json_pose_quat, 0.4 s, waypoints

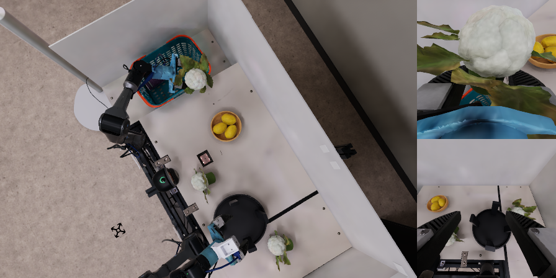R 204 -278 474, 78 3 -63, 2 -100 -2, 96. L 379 369 364, 78 -40 -48, -58 -74 -33, 59. Camera 226 -17 1597, 6 9 -99, 86 -51 0
{"right": {"position": [0.204, -0.278, 0.474], "rotation": [0.014, -0.903, -0.005, -0.430], "gripper": 0.096}, "left": {"position": [0.379, 0.369, 0.364], "rotation": [0.023, 0.782, -0.357, 0.511], "gripper": 0.059}}

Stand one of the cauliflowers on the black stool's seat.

{"left": {"position": [0.382, 0.385, 0.377], "rotation": [0.021, 0.785, -0.319, 0.530], "gripper": 0.018}}
